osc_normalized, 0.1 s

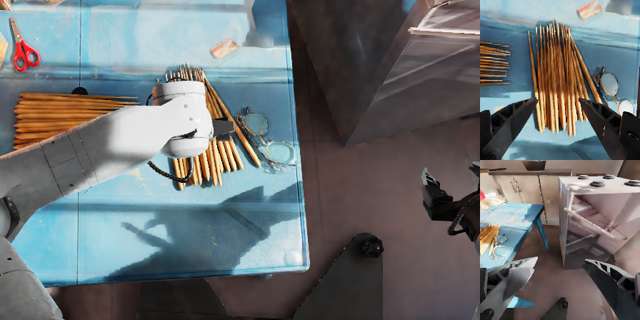R 356 -303 158, 78 22 -59, 25 -97 -3, 79. L 415 141 56, 20 1 -98, 18 -98 3, 70. Camera 97 30 1099, 26 2 -97, 8 -100 0

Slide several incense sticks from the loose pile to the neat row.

[0.000, 0.000, 0.000, 0.000, 0.000, 0.000, -1.00, -0.004, -0.007, -0.001, 0.006, 0.004, 0.011, -0.76]
